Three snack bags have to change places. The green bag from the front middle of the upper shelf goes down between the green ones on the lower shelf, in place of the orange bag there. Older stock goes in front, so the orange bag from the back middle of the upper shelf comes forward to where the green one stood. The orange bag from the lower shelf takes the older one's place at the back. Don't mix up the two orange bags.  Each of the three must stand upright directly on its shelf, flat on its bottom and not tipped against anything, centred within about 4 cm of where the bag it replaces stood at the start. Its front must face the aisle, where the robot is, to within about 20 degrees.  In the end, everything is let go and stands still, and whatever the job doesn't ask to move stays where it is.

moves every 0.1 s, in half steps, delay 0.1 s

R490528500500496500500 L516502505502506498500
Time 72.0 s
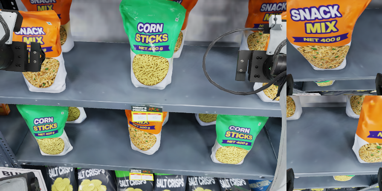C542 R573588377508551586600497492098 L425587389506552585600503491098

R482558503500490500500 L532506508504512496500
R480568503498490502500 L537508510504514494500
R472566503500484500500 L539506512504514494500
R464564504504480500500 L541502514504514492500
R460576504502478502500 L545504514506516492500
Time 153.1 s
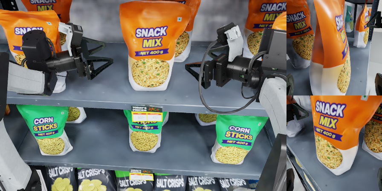C542 R539593391430520568570500572098 L476598410595496531531497405097

done
